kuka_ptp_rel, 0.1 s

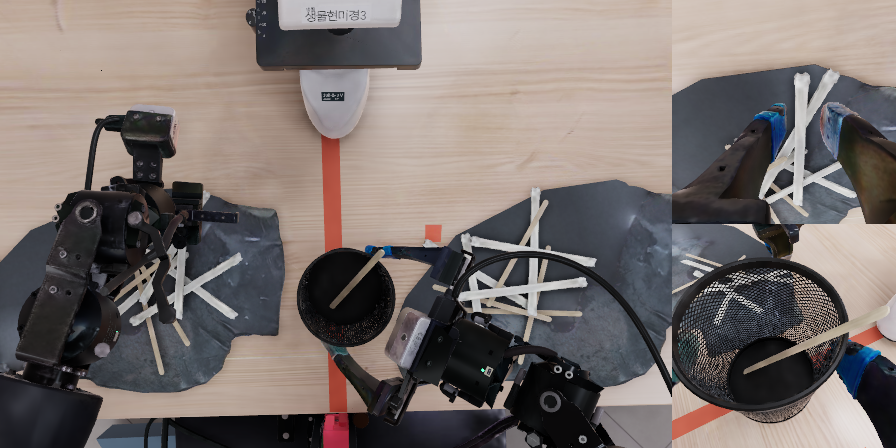R joints -5 35 -31 88 10 31 6, 234 -21 129, 41 82 -40, 89 -45 0, 87. L joints -33 -20 38 55 -38 10 66, 333 166 38, 13 -2 -99, -11 -99 1, 22. Camera 299 -10 706, 1 0 -100, -4 -100 0

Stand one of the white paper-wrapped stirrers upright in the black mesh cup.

R: GRIP(45.8)
L: PTP_REL {A1 0.15, A2 0.26, A3 0.08, A4 -0.79, A5 0.03, A6 -0.25, A7 -0.80}
L: GRIP(22.8)
